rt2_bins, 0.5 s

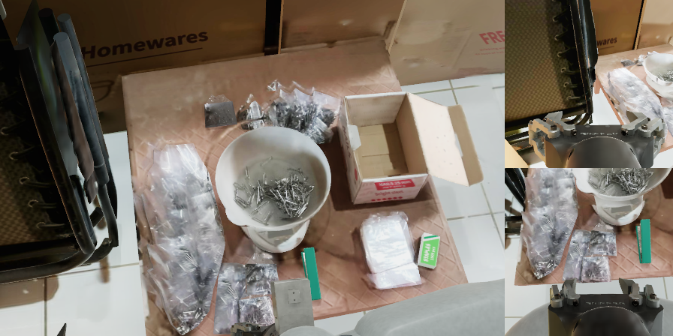R 285 26 69, 37 10 -92, 0 -99 -11, 67. L 306 337 204, 79 -19 -58, -25 -97 -3, 102. Camera 95 69 1033, 42 -6 -90, -13 -99 0

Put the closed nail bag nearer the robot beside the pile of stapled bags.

0 136 129 116 128 128 128 89 128 128 128 128 128 128 0
